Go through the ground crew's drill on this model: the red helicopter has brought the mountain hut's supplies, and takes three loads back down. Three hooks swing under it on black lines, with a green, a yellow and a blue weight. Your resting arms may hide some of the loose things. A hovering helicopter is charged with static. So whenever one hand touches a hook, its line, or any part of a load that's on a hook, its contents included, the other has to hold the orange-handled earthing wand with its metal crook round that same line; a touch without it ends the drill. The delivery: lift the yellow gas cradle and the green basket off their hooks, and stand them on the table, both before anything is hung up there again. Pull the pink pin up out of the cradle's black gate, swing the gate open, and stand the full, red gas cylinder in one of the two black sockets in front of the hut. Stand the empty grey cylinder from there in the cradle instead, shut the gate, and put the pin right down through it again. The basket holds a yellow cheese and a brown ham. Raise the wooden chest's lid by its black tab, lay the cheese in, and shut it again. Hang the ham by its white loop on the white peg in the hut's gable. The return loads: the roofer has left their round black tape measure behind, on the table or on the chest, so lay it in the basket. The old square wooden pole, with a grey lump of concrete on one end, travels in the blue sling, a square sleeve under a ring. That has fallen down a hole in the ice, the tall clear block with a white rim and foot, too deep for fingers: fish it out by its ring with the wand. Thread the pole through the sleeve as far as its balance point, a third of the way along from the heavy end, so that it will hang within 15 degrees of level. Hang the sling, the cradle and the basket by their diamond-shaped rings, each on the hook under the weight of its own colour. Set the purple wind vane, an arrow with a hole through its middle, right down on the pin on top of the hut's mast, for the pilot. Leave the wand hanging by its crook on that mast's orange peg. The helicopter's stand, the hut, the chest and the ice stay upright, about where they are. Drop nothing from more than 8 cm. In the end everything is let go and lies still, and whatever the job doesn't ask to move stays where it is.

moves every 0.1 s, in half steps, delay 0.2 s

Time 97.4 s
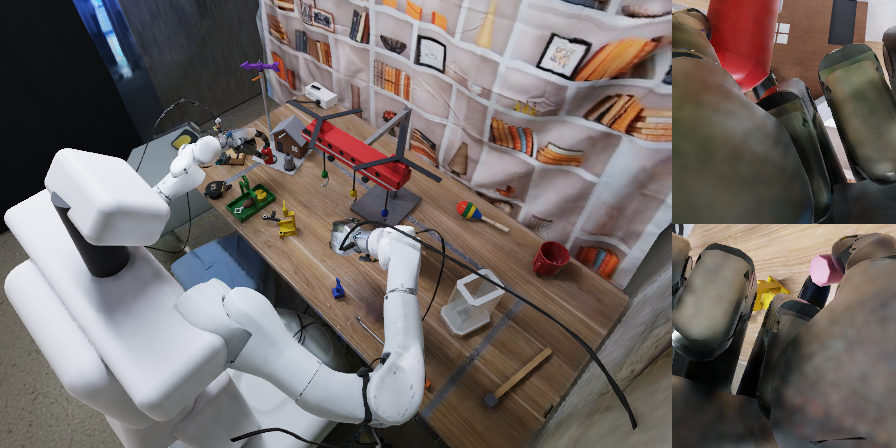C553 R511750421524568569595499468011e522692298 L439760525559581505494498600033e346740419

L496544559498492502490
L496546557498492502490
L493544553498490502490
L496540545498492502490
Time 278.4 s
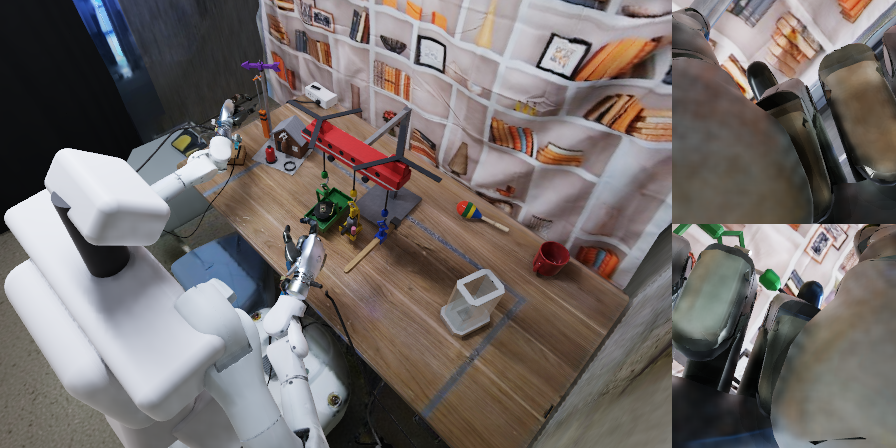C553 R472738427456519588411507454031e485721274 L422743568578513561438499579033e349735433

L446482459
L448482461
L453482464
L464488473
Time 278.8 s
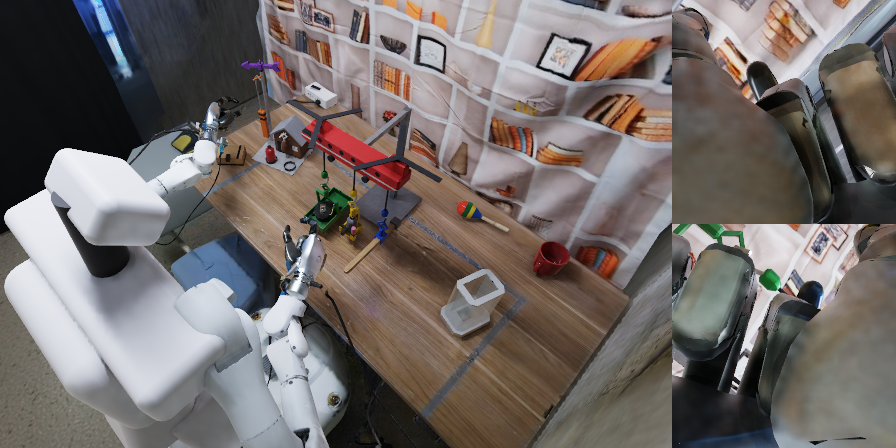C553 R472738427456519588411507454031e485721274 L412740560578513561438499579033e338734426

L473490478
L477490481
L480492485
L484494486
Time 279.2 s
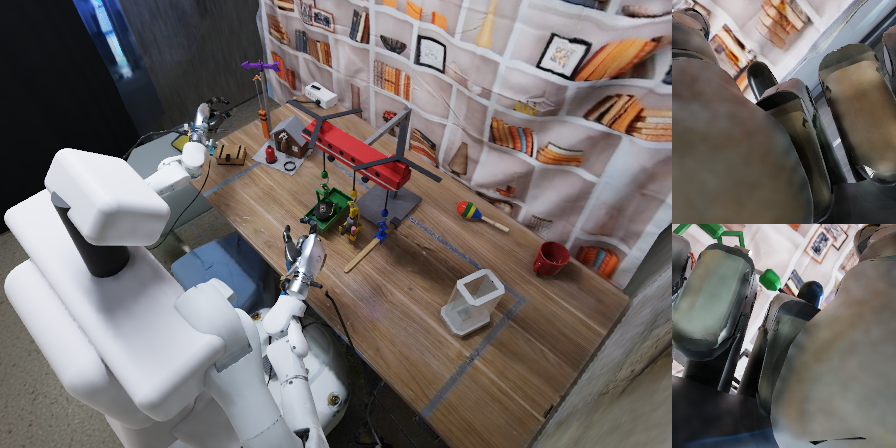C553 R472738427456519588411507454031e485721274 L406737556578513561438498579033e332732421

L486496488
L488496489
L488496489
L488496489
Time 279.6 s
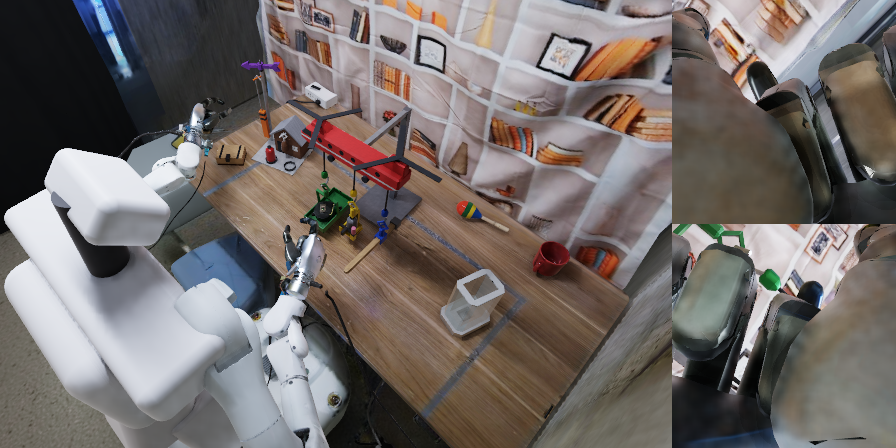C553 R472738427456519588411507454031e485721274 L403736554578514561438498579033e329731419

L491498491
L497500494
hold
hold
